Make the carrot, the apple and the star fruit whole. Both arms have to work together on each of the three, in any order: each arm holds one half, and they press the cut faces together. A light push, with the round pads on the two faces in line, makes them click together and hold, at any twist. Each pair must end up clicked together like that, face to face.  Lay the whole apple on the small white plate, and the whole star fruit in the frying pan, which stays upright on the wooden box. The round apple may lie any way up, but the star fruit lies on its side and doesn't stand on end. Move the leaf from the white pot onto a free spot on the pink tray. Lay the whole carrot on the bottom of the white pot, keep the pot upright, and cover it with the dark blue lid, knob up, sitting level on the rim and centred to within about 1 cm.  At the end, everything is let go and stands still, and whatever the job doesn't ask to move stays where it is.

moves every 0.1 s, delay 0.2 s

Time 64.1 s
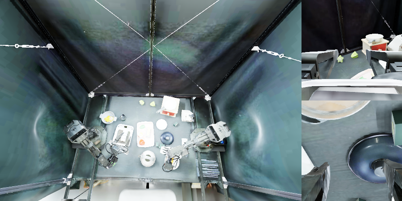C564 R540781279514598511405510529044 L459749302549500587413491549050

R495510539494498505500
R498513539495497505500
R499513536497498505500
R501513531498498504500
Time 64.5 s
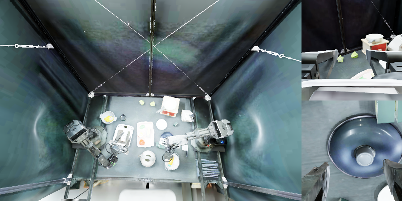C564 R538782291509600503403508525044 L459749302549500587413491549050

R501512525498498503500
R501515517
R501518510
R502518506500499500500
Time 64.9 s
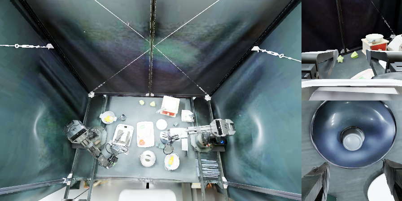C564 R538785303501600498402502522044 L459749302549500587413491549050

R503518504
R502516505
R502516505
R502516504
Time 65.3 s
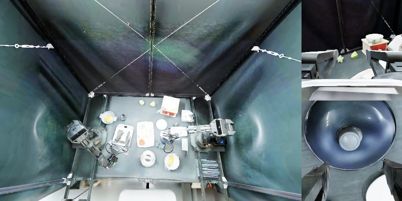C564 R538788305499600497402500521044 L459749302549500587413491549050

R502517504
R502514503
R502510503
R503509502
